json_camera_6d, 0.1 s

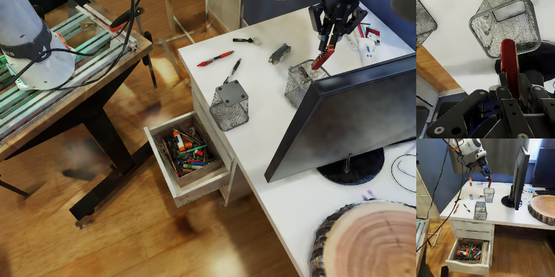R 291 -226 651, -7 85 53, 99 0 13, 19. Camera 681, 1 -46 -89
{"arm": {"position": [0.291, -0.226, 0.651], "rotation": [-0.108, -0.531, 0.840, 0.991, 0.003, 0.130], "gripper": 0.019}}

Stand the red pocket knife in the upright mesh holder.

{"arm": {"position": [0.284, -0.220, 0.652], "rotation": [0.021, -0.546, 0.837, 0.992, 0.113, 0.049], "gripper": 0.000}}
